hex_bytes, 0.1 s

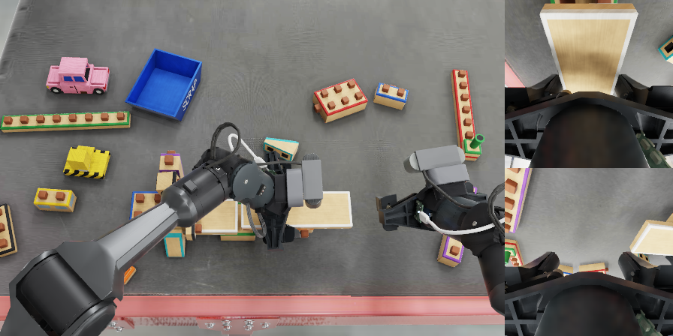R 284 708 318, -11 82 56, -98 0 -19, 76. L 94 769 323, 49 86 12, -2 -13 99, 63. Camera 840, 3 88 47, 100 -3 0

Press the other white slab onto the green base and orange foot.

80080080080080080017B8167FB818800800800BD6
